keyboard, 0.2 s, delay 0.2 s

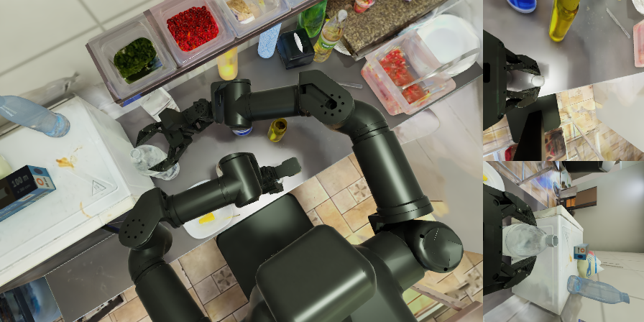R -300 753 130, -82 31 -48, -51 0 86, 79. L 138 948 85, 40 91 9, 35 -6 -93, 33. Camera 1006, 0 99 16, 100 0 0

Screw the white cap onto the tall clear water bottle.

R> f1 x14 L> a27 r43 s32 k5 j2 x11
